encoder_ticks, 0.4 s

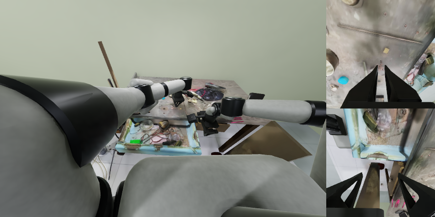R joints -54 74 -75 -141 -8 57 -57, 351 -186 59, 2 -1 -100, 100 0 2, 89. L joints -57 -9 -60 -55 -21 60 -74, 568 -61 35, -1 0 -100, -99 -15 1, 16. Torso joints 480. Base. Camera 66 60 510, 70 -3 -71, -2 -100 2
1434,2887,1200,441,1962,2699,1398,89,1396,1945,1362,1417,1811,2728,1209,16,480,0,0,2048

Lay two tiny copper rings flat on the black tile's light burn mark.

1434,2887,1200,441,1962,2699,1398,89,1406,1931,1367,1437,1802,2728,1217,18,480,0,0,2048
